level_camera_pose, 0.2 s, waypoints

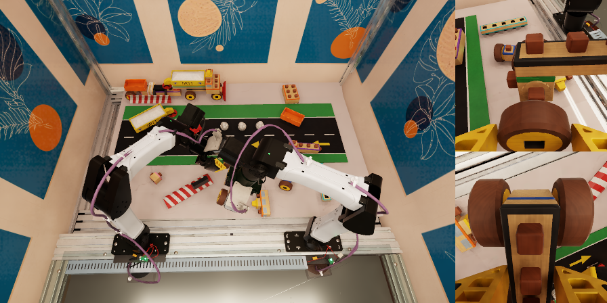R 27 729 297, -26 96 8, -92 -27 28, 31. L -9 753 403, 82 53 -23, -29 2 -96, 51. Camera 943, 0 87 50, 100 0 0
R507682324474596508408473528031 L498688351582553477471502404051

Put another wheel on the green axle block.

R507682324474596508408473527000 L498686350583551477471503404010
